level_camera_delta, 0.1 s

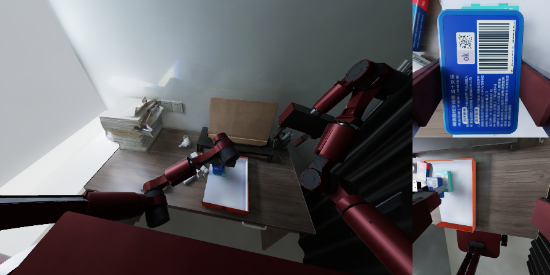R 331 394 427, -23 96 16, 95 26 -18, 92. L 68 635 471, 5 96 28, 98 1 -21, 55. Base. Head 10 42. Camera 704, 0 67 74, 100 0 0

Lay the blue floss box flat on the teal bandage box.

R500500500500500500500 L510496516499500500494 B500500500
